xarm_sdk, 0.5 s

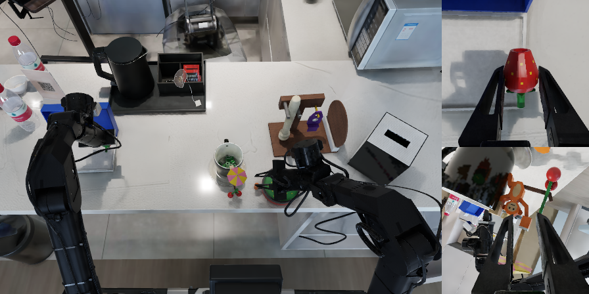R 341 -75 108, 25 73 -63, -92 -2 -39, 21. L 481 393 69, 33 -3 -94, 8 -99 6, 29. Camera 2 28 918, 48 1 -88, 1 -100 0
right.set_servo_cartesian([341.2, -75.0, 107.6, -148.7, 42.1, -66.5])
right.set_gripper_position(175)
left.set_servo_cartesian([481.1, 393.4, 68.7, 176.1, -19.1, 5.8])
left.set_gripper_position(244)

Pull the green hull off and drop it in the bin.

right.set_servo_cartesian([351.2, -90.6, 119.4, -141.2, 37.3, -70.5])
right.set_gripper_position(180)
left.set_servo_cartesian([499.4, 324.5, 84.4, 172.5, -22.2, 8.7])
left.set_gripper_position(216)
